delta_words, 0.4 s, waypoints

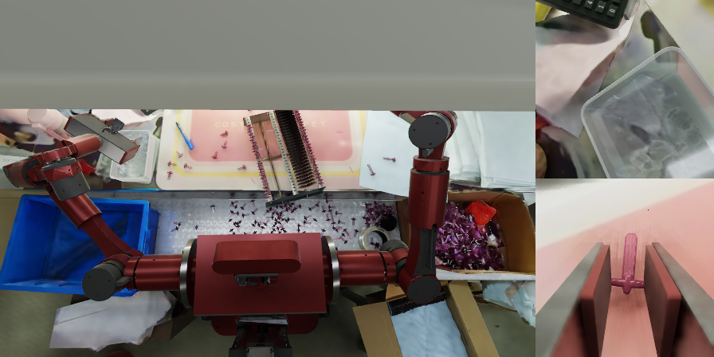R 184 864 576, 13 94 33, 94 -1 -35, 17. L -443 757 373, 1 81 58, 81 34 -48, 92. Base. Camera 1036, 0 96 28, 100 0 0

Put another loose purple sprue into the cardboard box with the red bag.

R left 2 up 18 near 7 close 17 L right 0 B500500500
